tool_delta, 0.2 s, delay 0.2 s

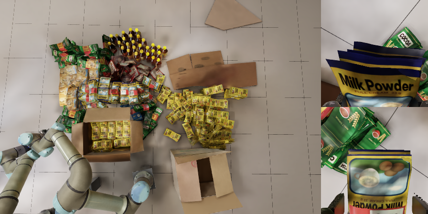R -878 1275 -132, -14 99 -9, 53 -1 -85, 88. L -922 1288 -159, 38 89 25, -54 0 84, 77. Camera 1550, 0 100 10, 100 0 0

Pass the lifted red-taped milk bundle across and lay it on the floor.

R533507416499500494501 L552467562505502509461
